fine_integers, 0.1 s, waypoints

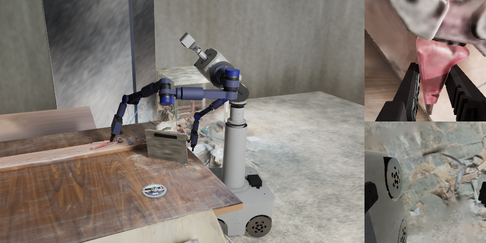R 227 -421 -327, 14 1 -99, -3 -100 -1, 82. L 845 190 47, 36 5 -93, -11 99 0, 19. Base. Camera 617 2144 867, -11 -93 -34, -99 12 0
22732,-42084,-32738,-31204,500,-2258,8200,84492,19026,4696,-1568,27661,366,1894,0,0,0

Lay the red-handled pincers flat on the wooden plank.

22719,-42095,-32739,-31210,518,-2296,8200,84454,18970,4426,-1463,27566,287,0,0,0,2
